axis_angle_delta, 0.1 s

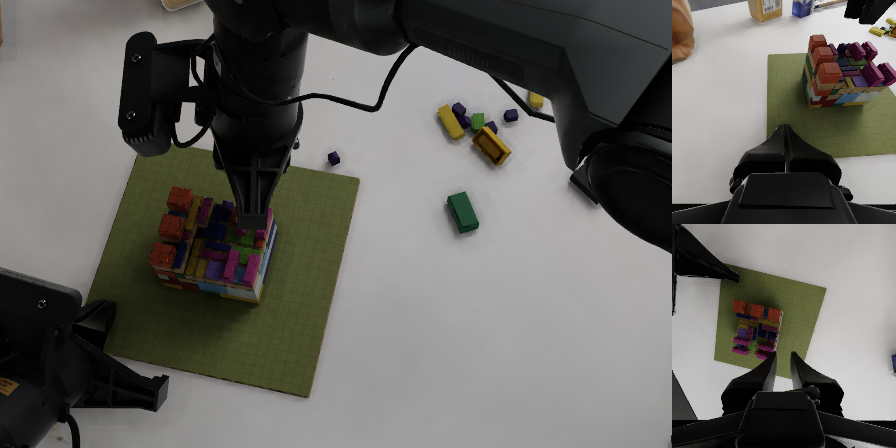R 330 -10 80, -2 14 -99, 96 -26 -5, 18. L 271 132 13, 62 -40 -68, -54 -84 0, 0. Camera 8 -3 688, 39 -9 -92, -27 -96 -2

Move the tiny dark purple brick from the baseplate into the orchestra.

right position: 1.5 -3.3 0.0; rotation: -0.17 -0.13 0.98 11.7; gripper: 1.9
left position: -0.4 0.2 -0.5; rotation: 0.44 0.89 0.06 1.8
